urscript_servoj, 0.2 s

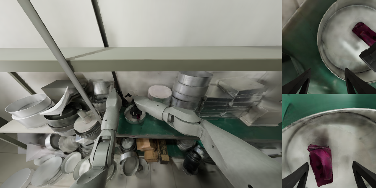R joints -68 0 89 40 28 40 70, 696 116 44, -2 0 -100, 9 100 0, 74. L joints 39 6 0 -65 -72 36 92, 765 230 132, 22 -24 -94, -79 -61 -3, 59. Torso joints -310. Base. Camera 153 62 730, 80 0 -60, -1 -100 -1
servoj([-1.1950, 0.0068, 1.5472, 0.7057, 0.4922, 0.7035, 1.2271]) # right
rq_move(46) # right
servoj([0.6835, 0.1066, 0.0002, -1.1277, -1.2535, 0.6359, 1.6004]) # left
rq_move(87) # left
set_torso([-0.310])
set_base([0.000, 0.000, 0.0000])

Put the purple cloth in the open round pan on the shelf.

servoj([-1.2229, -0.0258, 1.5263, 0.7804, 0.4588, 0.6782, 1.2876]) # right
rq_move(31) # right
rq_move(86) # left
